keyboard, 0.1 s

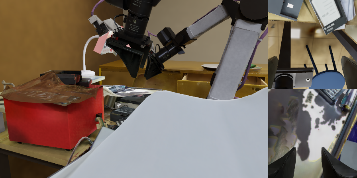R 61 194 1055, -83 55 -6, -16 -14 98, 33. L 7 97 646, -27 93 24, 27 -17 95, 86. Camera 321, 0 24 97, 100 0 0

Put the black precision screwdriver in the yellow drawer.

R> a14 f1 s16 q2 j1 x1
